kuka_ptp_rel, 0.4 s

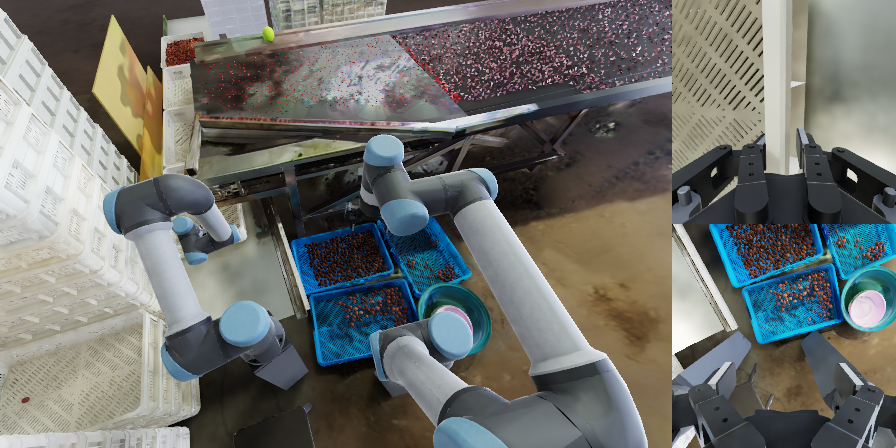R joints -205 -118 115 -89 -90 19, 250 -55 628, 3 0 -100, -3 -100 0, 85. L joints -191 -28 106 -186 -92 98, 476 692 94, 28 12 -95, -88 -35 -30, 20. Camera -191 16 1292, 56 3 -83, 5 -100 0

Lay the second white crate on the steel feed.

L: PTP_REL {A1 -0.28, A2 0.79, A3 -3.86, A4 3.06, A5 0.08, A6 -0.27}
L: GRIP(0.3)
